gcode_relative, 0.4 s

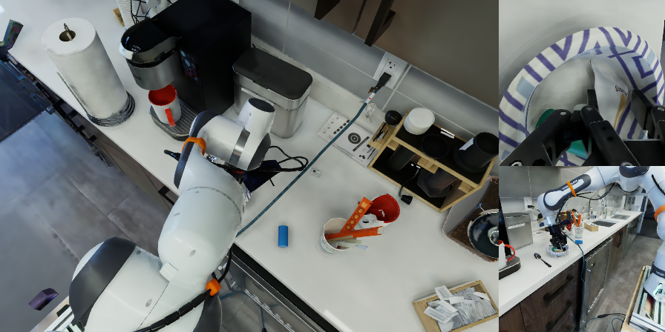R 549 126 24, -44 1 -90, -90 4 44, 40. Camera 323 -171 944, 34 30 -89, 67 -75 0

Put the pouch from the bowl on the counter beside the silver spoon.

G91 G1 X0.4 Y0.1 Z0.1 A0.0 B0.0 C0.0 S39.9
